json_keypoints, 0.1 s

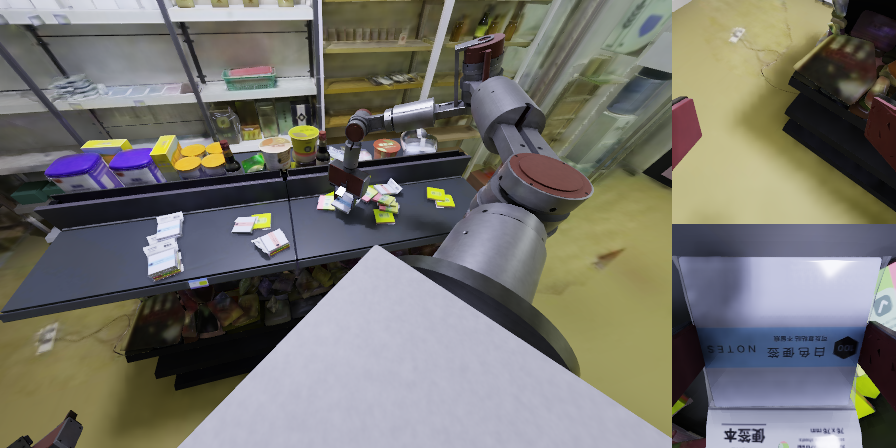R 462 -588 77, 8 2 -100, 99 12 8, 76. L 560 433 -93, 75 3 -66, 3 -100 -1, 84. Base. Head -49 49. Camera 38 -43 700, 44 -51 -74, -75 -67 2
{"right": {"points": [452.9, -589.6, 196.3, 414.5, -593.4, 73.0, 509.4, -581.7, 80.3]}, "left": {"points": [469.7, 429.6, -14.1, 562.0, 381.5, -93.3, 558.5, 485.4, -92.3]}, "base": [0.0, 0.0, 0.000], "head": [-0.849, 0.849]}

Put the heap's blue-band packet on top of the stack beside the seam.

{"right": {"points": [458.3, -584.0, 205.6, 417.9, -588.7, 85.2, 501.0, -578.6, 86.0]}, "left": {"points": [469.9, 429.4, -14.1, 562.1, 381.3, -93.3, 558.7, 485.2, -92.2]}, "base": [0.0, 0.0, 0.001]}
